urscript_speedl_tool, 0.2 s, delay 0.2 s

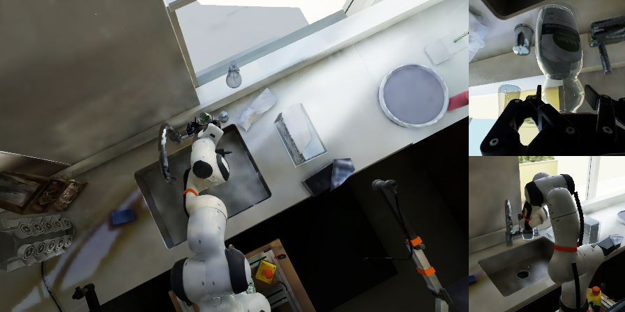R -131 1162 336, -7 69 72, -99 0 -10, 70. Camera 1332, 0 99 14, 100 0 0

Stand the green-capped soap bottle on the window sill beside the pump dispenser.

speedl(in_tool([-0.004, 0.003, 0.000, 0.01, 0.00, 0.01]), a=5)
rq_move(180)
